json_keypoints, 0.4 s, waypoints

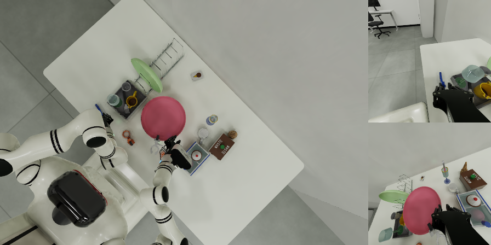R 363 -84 146, 54 24 -81, -12 -93 -36, 21. L 210 234 69, 16 61 -77, 97 -24 1, 24. Camera 368 -105 1354, 6 4 -100, 68 -73 1
{"right": {"points": [298.2, -113.3, 242.7, 365.4, -64.9, 153.5, 360.7, -103.1, 138.7]}, "left": {"points": [191.0, 160.6, 161.3, 231.8, 228.9, 68.8, 188.8, 239.7, 68.4]}}

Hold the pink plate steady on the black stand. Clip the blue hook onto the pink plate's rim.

{"right": {"points": [297.4, -111.8, 243.5, 364.6, -62.5, 154.7, 359.9, -101.3, 139.5]}, "left": {"points": [191.4, 160.5, 161.5, 232.4, 228.9, 69.0, 189.0, 239.7, 68.6]}}
